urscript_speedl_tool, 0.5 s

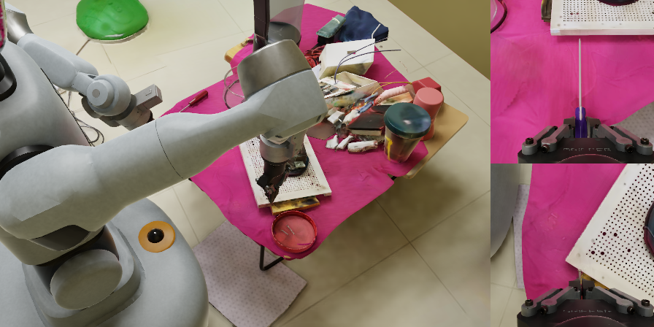R 69 981 696, -1 100 0, 69 1 72, 2. L -162 1000 859, 50 86 12, 23 0 -97, 15. Camera 1038, 0 77 64, 100 0 0

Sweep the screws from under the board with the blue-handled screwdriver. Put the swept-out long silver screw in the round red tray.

speedl(in_tool([-0.103, 0.017, 0.037, 0.00, 0.00, 0.05]), a=5) # right
rq_move(255) # right
speedl(in_tool([-0.005, 0.005, 0.025, 0.00, 0.00, 0.00]), a=5) # left
rq_move(255) # left
